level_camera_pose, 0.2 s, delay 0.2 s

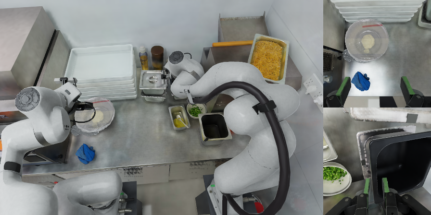R 116 888 734, 18 93 33, -9 -32 94, 26. L -389 704 439, -5 89 46, 100 1 8, 91. Camera 1099, -2 85 53, 100 2 0
R529722434518593533491468594026 L403676360495589546600501508091

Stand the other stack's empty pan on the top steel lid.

R529721432517591538491463592025
